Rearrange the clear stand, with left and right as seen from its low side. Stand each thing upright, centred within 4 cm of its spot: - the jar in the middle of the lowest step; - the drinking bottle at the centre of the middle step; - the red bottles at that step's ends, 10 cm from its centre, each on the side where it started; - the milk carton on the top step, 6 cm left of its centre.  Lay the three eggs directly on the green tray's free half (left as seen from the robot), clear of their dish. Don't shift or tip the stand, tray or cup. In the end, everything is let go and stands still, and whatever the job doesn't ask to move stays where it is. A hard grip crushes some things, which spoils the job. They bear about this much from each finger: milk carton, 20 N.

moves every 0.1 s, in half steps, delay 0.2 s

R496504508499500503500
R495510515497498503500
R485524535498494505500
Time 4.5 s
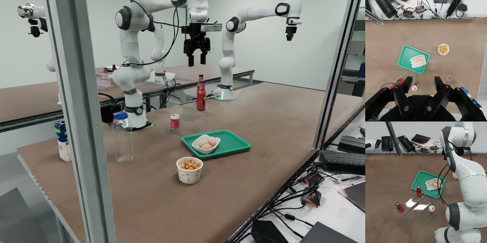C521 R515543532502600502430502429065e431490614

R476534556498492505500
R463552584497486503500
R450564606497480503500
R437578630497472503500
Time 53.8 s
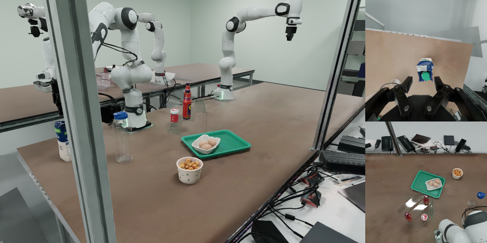C521 R357605525500600500421500561064e407489624

hold
R496504501502496499500
R492508501502492499500
R490516502502488499500
R488526502502482499500
R487542500500484500500
R487554499500488500500
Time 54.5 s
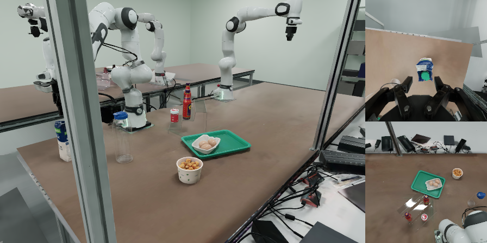C521 R357605525500600500420500560064e407489624

R488554496500492500500
R490550495501494497500
R493534492501494497500
R493522492499494496500
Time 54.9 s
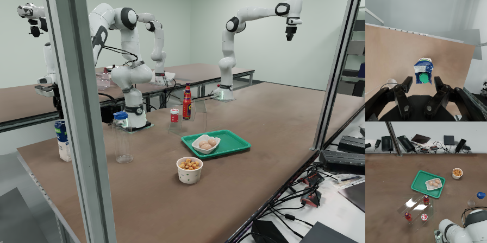C521 R357611526499600500418499557064e407489622

R494512489
R495508491
R495508491
R495508491
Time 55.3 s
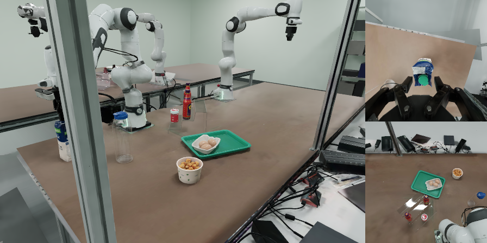C521 R356614526499600501417498556064e407489620

R497508491
R497508491
R497508493
R497508493
R497508493
R497508493
R497508491
R495506493
R495506493
R497502493
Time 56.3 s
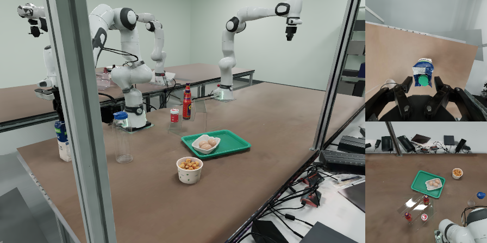C521 R356614526500600500417500555064e407489620

R497502493
R497502493
R497502493
R497502493
R497502493
R498500494
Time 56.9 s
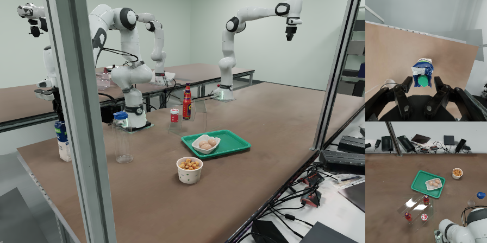C521 R356614526500600500417500555064e407489619

R498500494
R498498494
R498496494
R498496494503500501487
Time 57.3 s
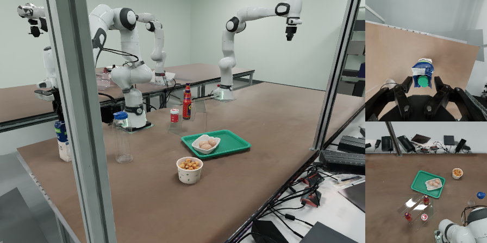C521 R356615526500600500416501555064e407489619

R498496494503500501487
R498496494503500501489
R497496497
R497496499
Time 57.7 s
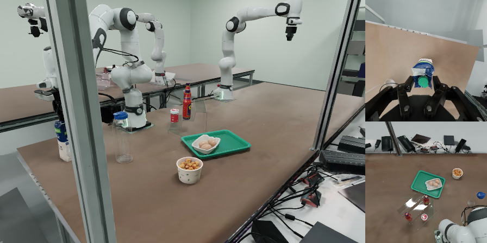C521 R356615525500600500416500554053e407489618

hold
hold
hold
hold
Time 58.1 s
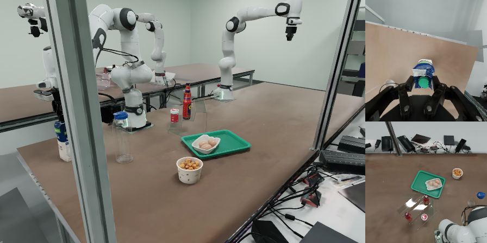C521 R356615525500600500416500554051e407489618

R501498504
R501498504
R501506502
R501516502
R499526503
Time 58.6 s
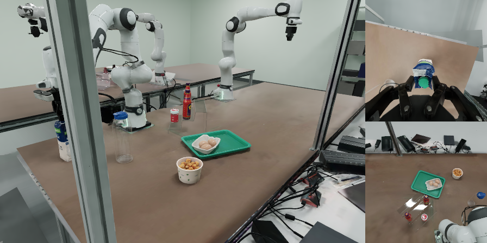C521 R356615525500600500416500554051e407489617

R498538501
R498546501
R497552499
R497556499
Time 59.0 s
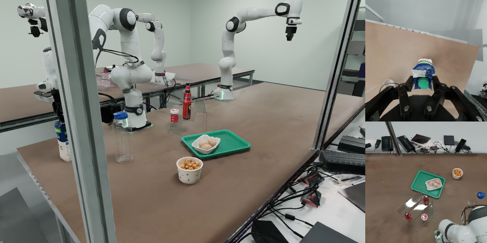C521 R356616525500600501416499554052e407489616

R498562501
R500558504
R500556506
R503552507
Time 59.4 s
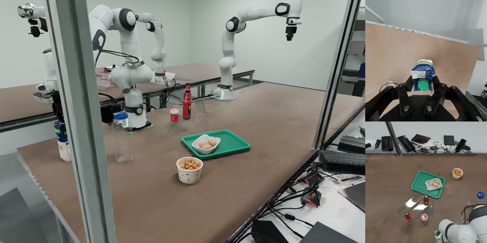C521 R356618524500600500417500555052e407490615

R503550507
R503550507
R503548507
R503546507
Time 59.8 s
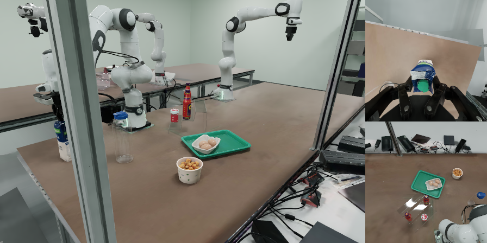C521 R356619524500600500417500555052e407490614

R503546507
R503544507
R503544507
R503544507
R504534511
R507526512
R507504512
R507482514
R507454512
R507428512498496501500
R505424507
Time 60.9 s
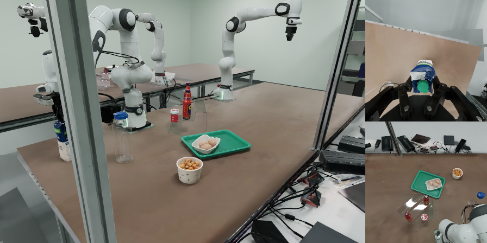C521 R356619524500600501416499555052e407490614

R507430506496498500500
R507454508
R507476508
R505490509
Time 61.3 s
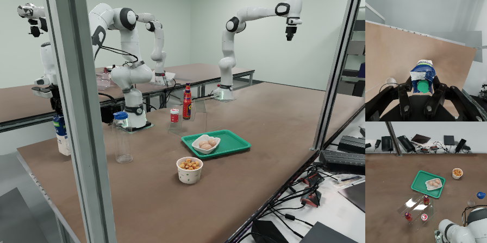C521 R355610525501600501415500553052e407489619

R505494507
R505494507
R505494507
R505494507
R505494507
R504494505
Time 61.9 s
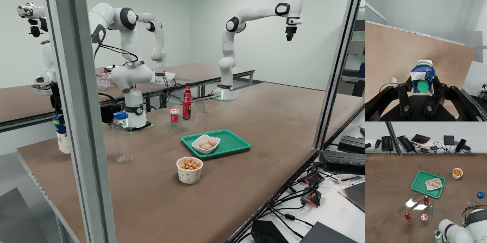C521 R356608525501600500415501553052e407489621

R506496504
R504498505
R504502505
R505502507
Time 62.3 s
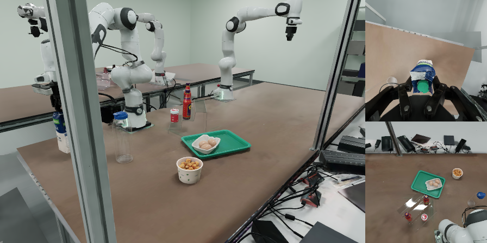C521 R356607525500600500415500553052e407489622

R505502507
R505502507
R504502505
R504504505
R502504506
R502502506
R501502504
R501502504
R501502504
R501502504
R501502504
R501502504
R501492502500498500500
R498482501
R499454498500494500500
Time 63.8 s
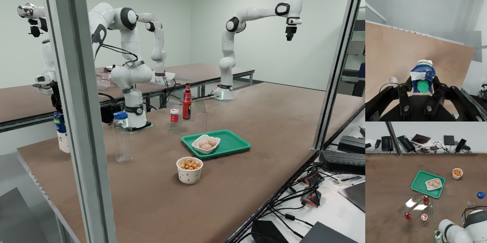C521 R356607525500600500415500553052e407489623

R499428496500490500500
R506390493500484500500
R514360491500480500500
R537338490500472500500
